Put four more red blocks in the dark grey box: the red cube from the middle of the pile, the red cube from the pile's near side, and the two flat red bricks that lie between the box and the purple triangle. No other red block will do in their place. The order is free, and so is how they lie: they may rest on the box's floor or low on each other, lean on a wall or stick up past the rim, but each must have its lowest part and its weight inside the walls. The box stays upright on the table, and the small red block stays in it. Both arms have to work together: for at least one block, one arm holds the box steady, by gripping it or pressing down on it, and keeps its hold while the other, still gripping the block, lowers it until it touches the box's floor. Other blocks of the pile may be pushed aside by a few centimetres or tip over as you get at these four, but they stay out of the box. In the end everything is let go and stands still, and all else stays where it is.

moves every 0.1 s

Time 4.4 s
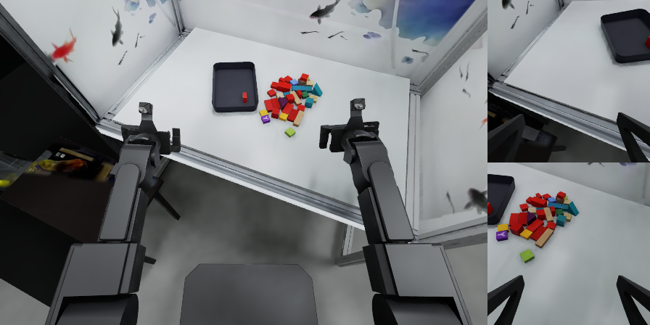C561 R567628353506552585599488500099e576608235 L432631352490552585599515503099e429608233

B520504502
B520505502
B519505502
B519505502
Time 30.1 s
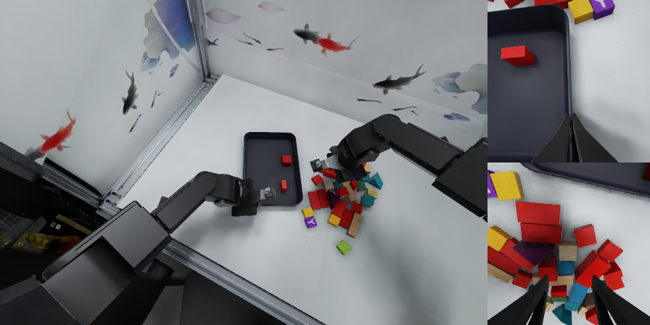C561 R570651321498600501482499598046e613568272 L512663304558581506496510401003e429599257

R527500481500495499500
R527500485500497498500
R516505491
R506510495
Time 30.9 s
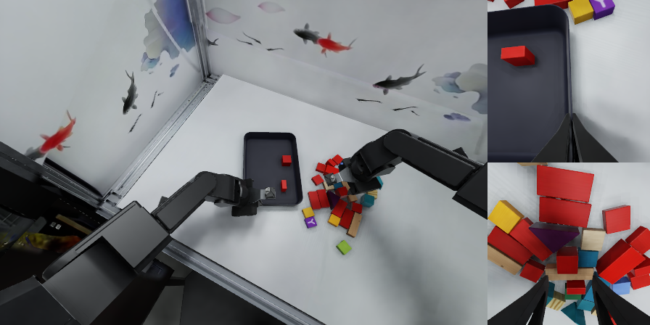C561 R578655316499600501478499597046e618566268 L512663304558581506496510401003e429599257

R503508498
R501510498
R500510498
R500508498
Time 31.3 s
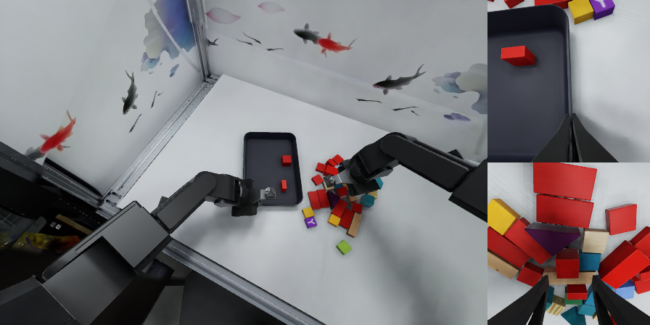C561 R579658316499600501478499598046e617567269 L512663304558581506496510401003e429599257

R501505498
R501503499
R501502499
R500502499
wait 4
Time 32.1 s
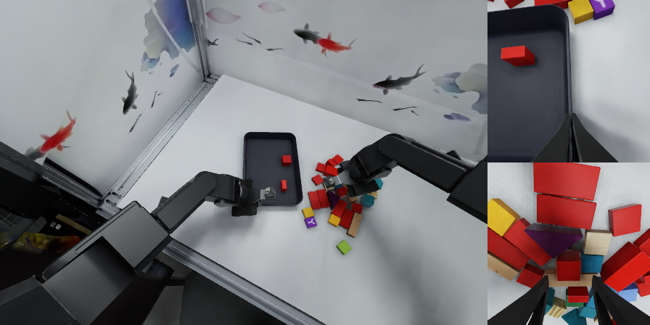C561 R579659315500600500478500598046e616567269 L512663304558581506496510401003e429599257

hold
R500503500
R500505500
R500507499
R500508499
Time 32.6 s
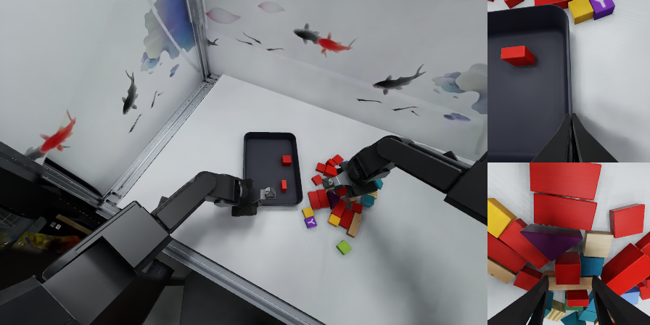C561 R579661316500600501478499597046e616568269 L512663304558581506496510401003e429599257

R500508498
R500505499
R500505500
R500506500
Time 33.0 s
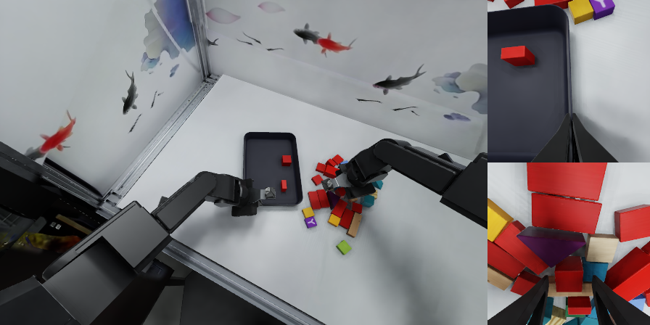C561 R579663315500600500478500597046e614568270 L512663304558581506496510401003e429599257

R500505500
R500504500
R500504500
R500503500
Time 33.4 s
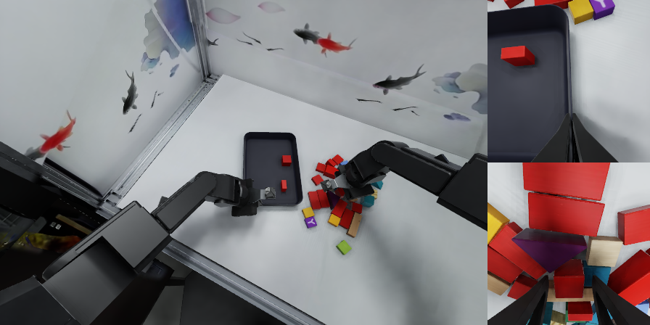C561 R579665315500600500478500598046e614569270 L512663304558581506496510401003e429599257

hold
hold
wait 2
R500500500500500500495
R500500500500500500495
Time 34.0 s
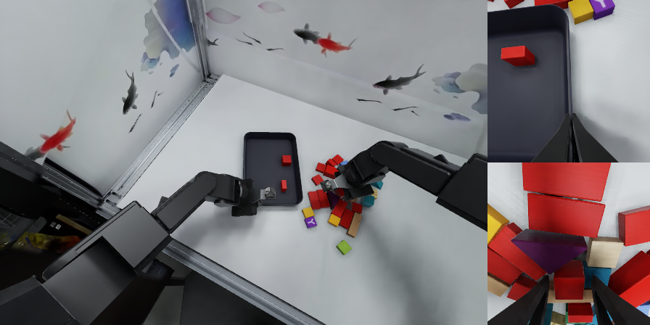C561 R579665315500600500478500598043e614569270 L512663304558581506496510401003e429599257

R500500500500500500491
R500500500500500500491
R500500500500500500491
R500500500500500500491
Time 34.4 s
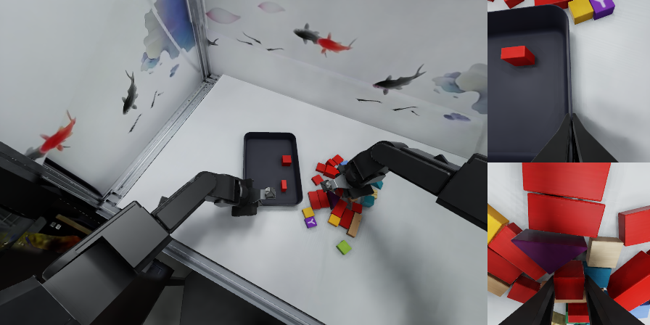C561 R579665315500600500478500598030e614569270 L512663304558581506496510401003e429599257

R500500500500500500492
R500500500500500500495
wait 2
R500498500500500500505
R500496500
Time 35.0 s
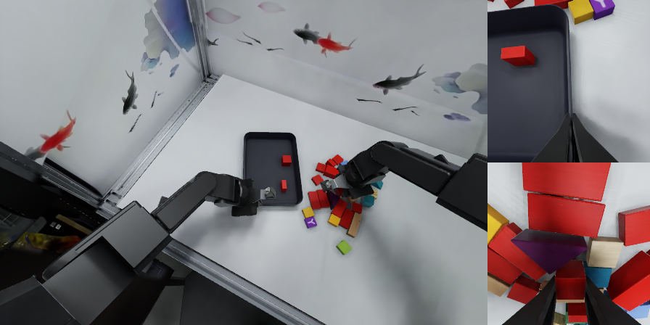C561 R579665315500600500478500598028e614569270 L512663304558581506496510401003e429599257

R500492502
R501488503
R500481505
R503474507
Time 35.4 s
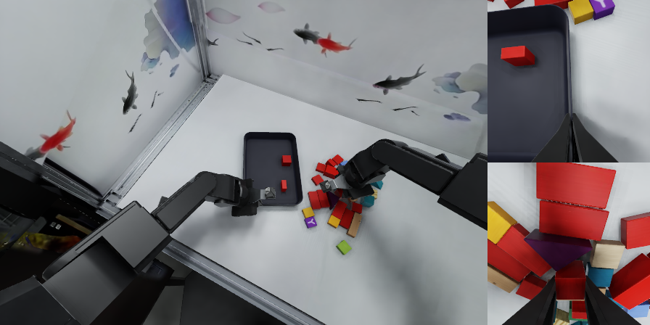C561 R578663314501600498477502597028e614569270 L512663304558581506496510401003e429599257

R505468509
R504464509503501501500
R502473511503501501500
R502485510503500501500
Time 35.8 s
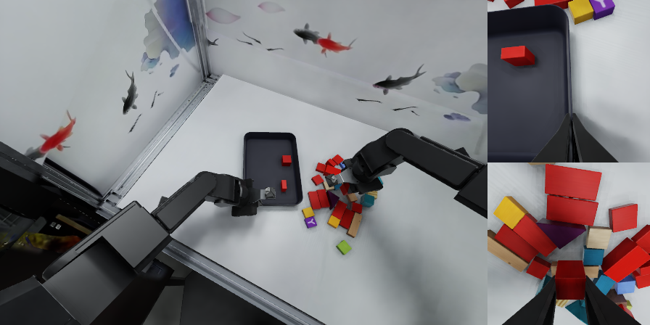C561 R579654314501600498478502597028e618566268 L512663304558581506496510401003e429599257

R501492507
R501493506
R502493506
R502493506
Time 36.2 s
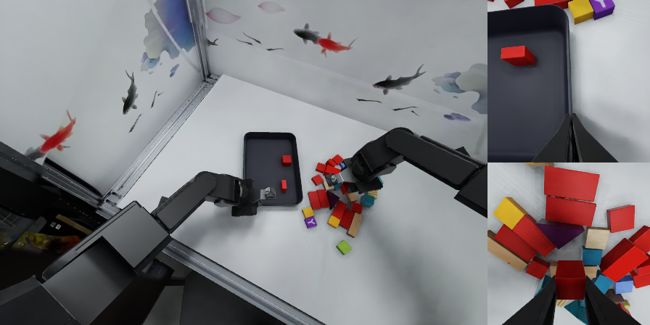C561 R579654314500600499477501597028e618566268 L512663304558581506496510401003e429599257

R503494506
R502496504
R501498501
hold
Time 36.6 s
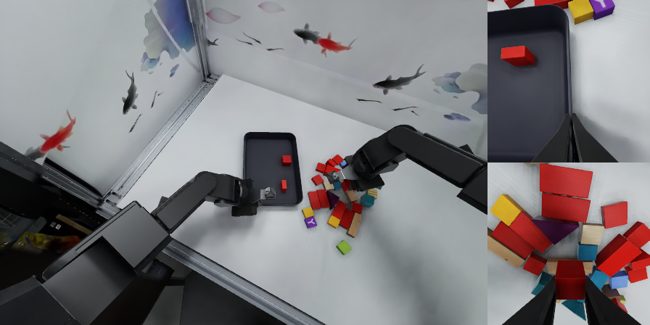C561 R579652316500600500478500598028e619565268 L512663304558581506496510401003e429599257

hold
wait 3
R489500504500502500500
R479500508500504500500
R466502512500504501500
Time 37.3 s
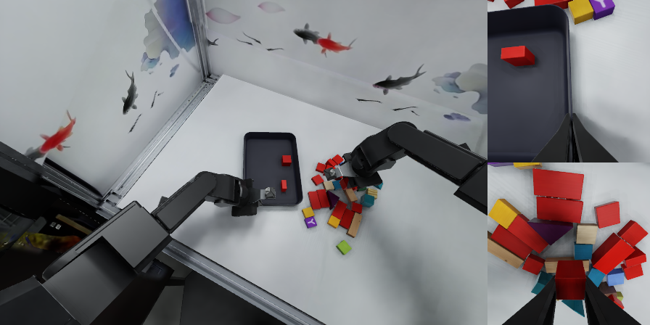C561 R576651317502600500482500598028e617566269 L512663304558581506496510401003e429599257

R457504512500504502500
R462504512500504502500
R466503512500504501500
R467503513500506500500
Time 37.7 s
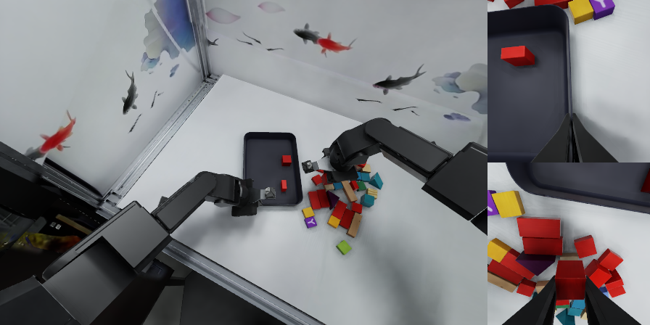C561 R564652321501600500487500599028e610571273 L512663304558581506496510401003e429599257

R461502514500506501500
R458502514499505501500
R460502514499505501500
R462502514500505501500
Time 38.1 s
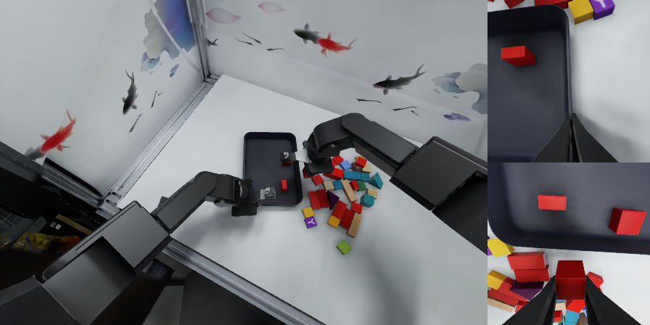C561 R550651327500600501495499600028e599576278 L512663304558581506496510401003e429599257

R464509512499505500500
R466514510499505500500
R472515508499504500500
R484518503
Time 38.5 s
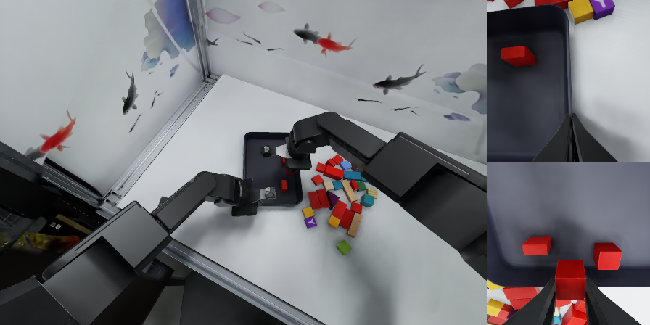C561 R537655332498600501502499600028e588579283 L512663304558581506496510401003e429599257

R495520501
R499520498
R497514497
R495511498
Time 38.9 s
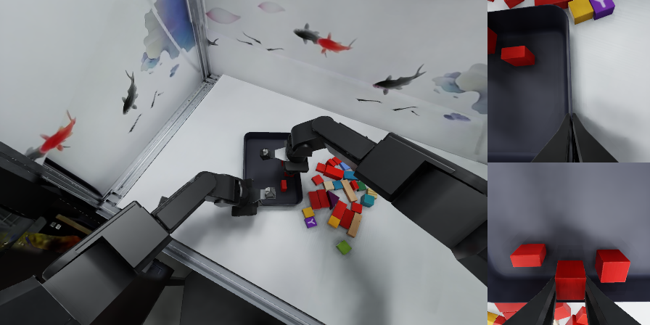C561 R537660332499600500503500600028e585579284 L512663304558581506496510401003e429599257

R495510499
R496511498
R496509498
R496509498
